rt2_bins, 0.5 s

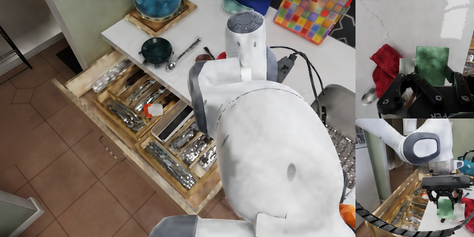R 445 -417 307, 0 -28 -96, -34 90 -26, 60. Camera 167 -13 952, 43 -24 -87, -51 -86 -2

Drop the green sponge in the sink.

0 110 98 127 130 138 120 198
